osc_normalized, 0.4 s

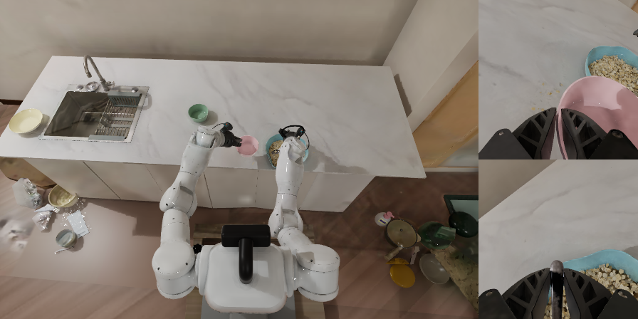R 698 -230 131, 79 -13 -59, -45 -78 -43, 11. L 668 32 115, 45 -60 -66, -62 -75 26, 5. Camera -124 6 1239, 52 2 -86, 1 -100 -1

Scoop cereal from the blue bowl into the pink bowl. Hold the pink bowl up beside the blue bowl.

[0.100, 0.229, 0.248, 0.001, -0.016, 0.200, 1.00, 0.000, 0.000, 0.000, 0.000, 0.000, 0.000, 1.00]
